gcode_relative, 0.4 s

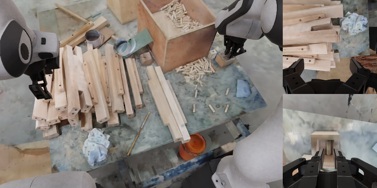R 525 -463 72, 0 0 -100, -96 -26 0, 19. L 337 299 315, 2 1 -100, -100 1 -2, 85. Camera -67 72 882, 48 -8 -87, -18 -98 -1

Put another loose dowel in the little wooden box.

T1 G91 G1 X-74.3 Y23.4 Z1.9 A0.2 B0.1 C16.1 S30.1
